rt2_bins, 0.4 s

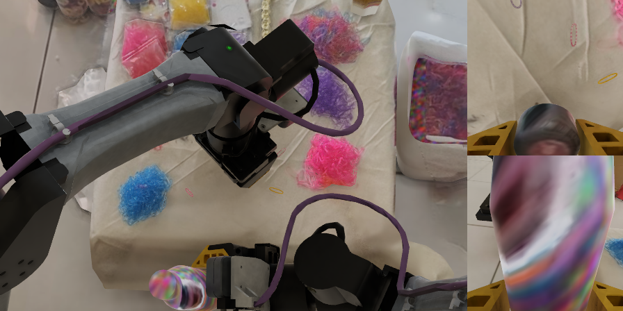R 90 57 286, -2 94 -33, 100 5 7, 47. L 260 27 274, -1 -3 -100, -71 -70 3, 39. Camera 1 3 1080, 31 3 -95, 6 -100 -1

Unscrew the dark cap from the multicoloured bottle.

0 127 128 127 126 129 129 245 128 128 115 128 128 128 255
